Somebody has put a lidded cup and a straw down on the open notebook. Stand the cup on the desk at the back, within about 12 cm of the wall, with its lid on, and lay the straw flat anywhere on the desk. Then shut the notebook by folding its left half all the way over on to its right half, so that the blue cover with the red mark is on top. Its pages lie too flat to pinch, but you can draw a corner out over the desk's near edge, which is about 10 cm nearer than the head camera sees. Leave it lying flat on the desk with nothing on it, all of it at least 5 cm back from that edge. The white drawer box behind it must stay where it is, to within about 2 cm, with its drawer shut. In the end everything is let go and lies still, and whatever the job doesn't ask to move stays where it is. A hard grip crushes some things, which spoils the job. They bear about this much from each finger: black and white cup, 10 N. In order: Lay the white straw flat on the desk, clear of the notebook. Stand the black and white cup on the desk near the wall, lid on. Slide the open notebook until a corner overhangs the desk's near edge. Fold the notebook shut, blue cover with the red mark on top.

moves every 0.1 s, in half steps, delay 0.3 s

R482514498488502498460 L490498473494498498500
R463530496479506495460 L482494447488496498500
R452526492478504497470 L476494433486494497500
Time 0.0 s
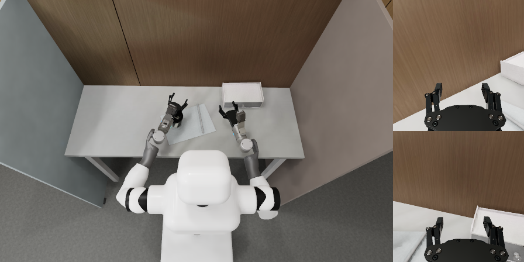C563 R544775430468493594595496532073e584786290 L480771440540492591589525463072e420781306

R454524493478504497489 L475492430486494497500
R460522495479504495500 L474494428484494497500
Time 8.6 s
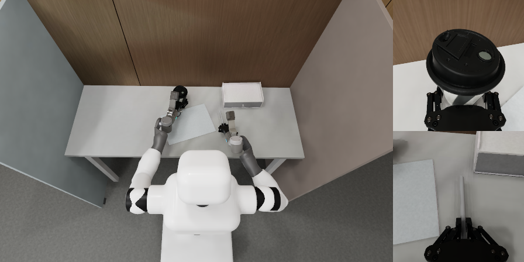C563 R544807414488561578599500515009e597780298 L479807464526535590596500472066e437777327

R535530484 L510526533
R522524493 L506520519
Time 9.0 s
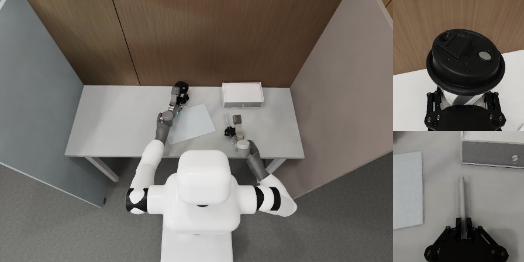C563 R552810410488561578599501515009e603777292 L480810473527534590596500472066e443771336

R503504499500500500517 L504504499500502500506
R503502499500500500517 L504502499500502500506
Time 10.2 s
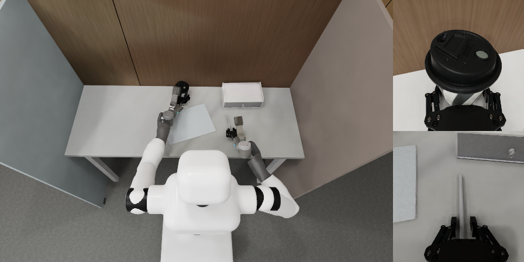C563 R554811409489562577599500515025e605776291 L481810473528535590596500471072e443771336

R525464502503500499516 L494496468495490503500
R524466498500500500506 L501502473487480500500
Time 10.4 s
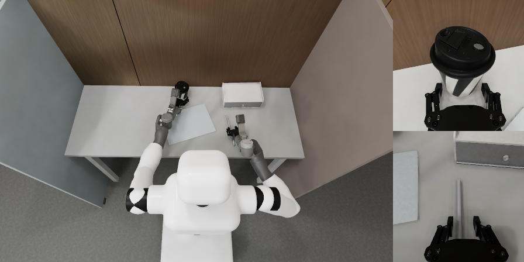C563 R556805409488562577599500515046e606775291 L479809467527535590596500471072e439775331

R519474500 L509500473482476498500
R506488502 L507500479480472497500
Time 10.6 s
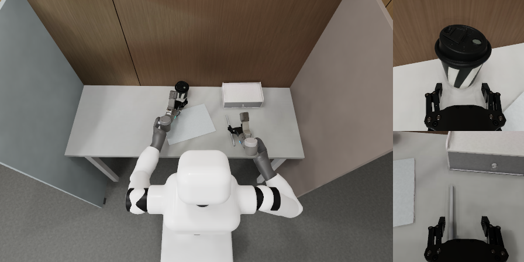C563 R560801410488562578599500515068e608773290 L477808463526535590596500473072e435777327

L510498482480472497500
Re509492503 L510502482478472497500
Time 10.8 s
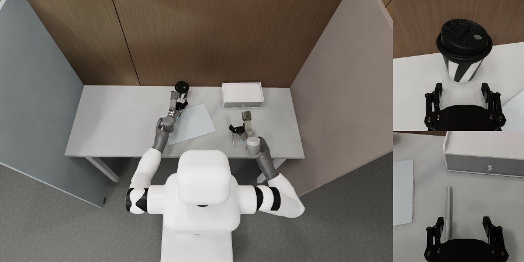C563 R562798410489562578599500515071e609772290 L477808460518541590598499481072e438778325

Re511490504 L510502484478470497500e549490519
L510498484480470497500e547484524
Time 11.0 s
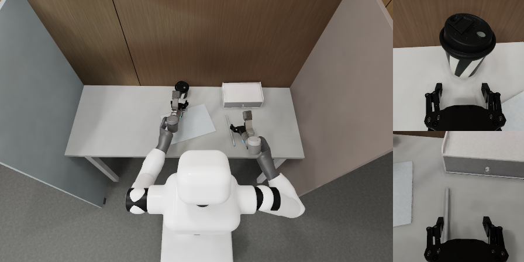C563 R563798410489561578599500514071e609772290 L477809458509547588600498491072e443779325

L509500486480472502500
L511502485479472499500
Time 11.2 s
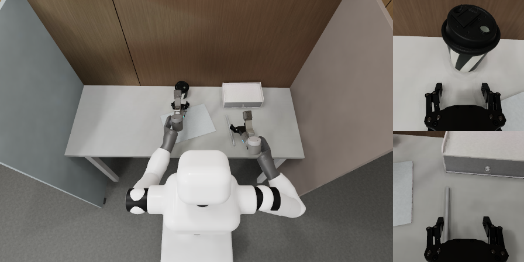C563 R563798410489562578599500514071e610772290 L478810456500555584600497502072e448779326

L511506487480474497500
L508508488484478497500e523472531
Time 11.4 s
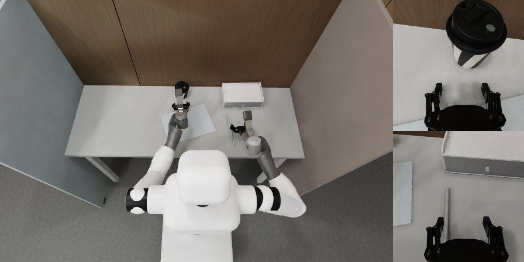C563 R563798410489562578599500514071e610771290 L478810454490561579599498514072e453777328

L504506493490488499500e495482526
L496502501
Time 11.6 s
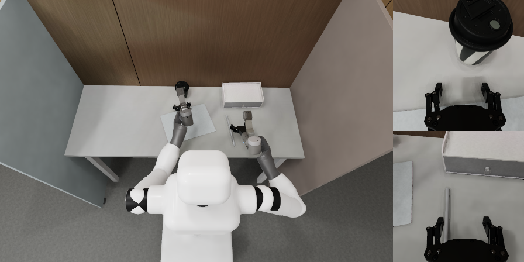C563 R562798410489562578599500514071e610771290 L479811453483566573597499524072e460775331

L497508501
L499514497
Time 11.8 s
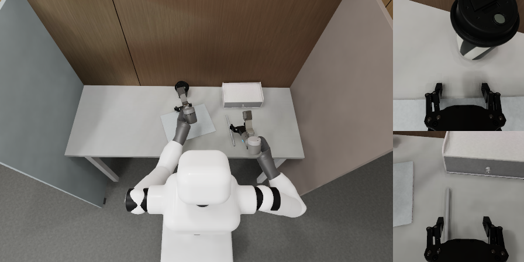C563 R562798410488561578599500514071e610771290 L480812451479571568595499530072e462773333

Re509492503 L499516497e472498507
Re509492503 L499514497e467496510
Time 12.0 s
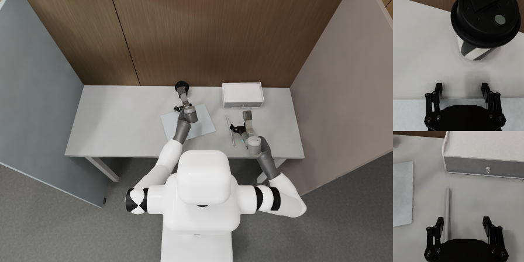C563 R562798410488561578599500514071e611771290 L480812451478571567595500531072e461772334

L494512498
L495512496
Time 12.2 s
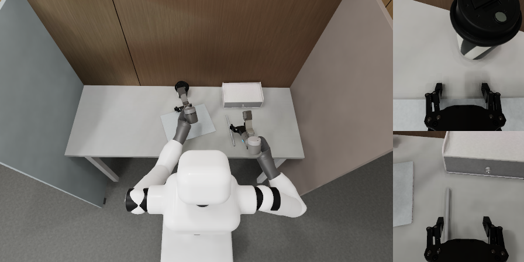C563 R562797410488561578599500514071e611771291 L480813451478571567595499531072e460772334

L496512494
L496512494
